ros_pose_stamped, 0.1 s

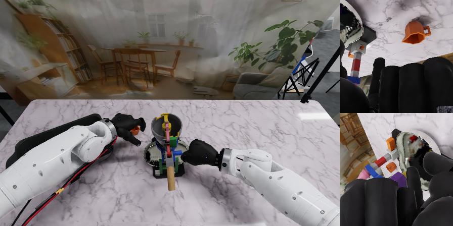R 460 -97 69, 33 19 -92, -40 -86 -33, 18, tips -14 -134 184, 0 -163 191, -24 -135 99, -2 -129 88, 10 -129 84. L 531 117 96, -9 -52 -85, 99 -10 -5, 52, tips -29 122 202, -13 185 197, -23 135 90, -9 132 79, 7 126 76. Camera 96 -11 705, 68 0 -73, 0 -100 1
right_pose: {position: {x: 0.4602, y: -0.0967, z: 0.0686}, orientation: {x: -0.953, y: 0.228, z: -0.143, w: 0.136}}
right_gripper: {position: 0.0183}
right_thumb: {thumb_x: -0.0142, thumb_y: -0.1340, thumb_z: 0.1842}
right_index: {index_x: 0.0003, index_y: -0.1626, index_z: 0.1914}
right_middle: {middle_x: -0.0238, middle_y: -0.1348, middle_z: 0.0987}
right_ring: {ring_x: -0.0024, ring_y: -0.1291, ring_z: 0.0883}
right_little: {little_x: 0.0103, little_y: -0.1287, little_z: 0.0842}
left_pose: {position: {x: 0.5311, y: 0.1175, z: 0.0959}, orientation: {x: 0.709, y: 0.649, z: -0.220, w: 0.167}}
left_gripper: {position: 0.0519}
left_thumb: {thumb_x: -0.0289, thumb_y: 0.1220, thumb_z: 0.2023}
left_index: {index_x: -0.0134, index_y: 0.1851, index_z: 0.1971}
left_middle: {middle_x: -0.0226, middle_y: 0.1346, middle_z: 0.0897}
left_ring: {ring_x: -0.0095, ring_y: 0.1321, ring_z: 0.0792}
left_little: {little_x: 0.0068, little_y: 0.1259, little_z: 0.0758}

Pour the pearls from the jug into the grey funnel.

right_pose: {position: {x: 0.4603, y: -0.0966, z: 0.0686}, orientation: {x: -0.953, y: 0.228, z: -0.143, w: 0.136}}
right_gripper: {position: 0.0216}
right_thumb: {thumb_x: -0.0140, thumb_y: -0.1342, thumb_z: 0.1841}
right_index: {index_x: 0.0005, index_y: -0.1623, index_z: 0.1912}
right_ring: {ring_x: -0.0025, ring_y: -0.1292, ring_z: 0.0882}
left_pose: {position: {x: 0.5581, y: 0.1292, z: 0.0908}, orientation: {x: 0.744, y: 0.639, z: -0.158, w: 0.118}}
left_gripper: {position: 0.0557}
left_thumb: {thumb_x: -0.0287, thumb_y: 0.1222, thumb_z: 0.2022}
left_index: {index_x: -0.0132, index_y: 0.1849, index_z: 0.1970}
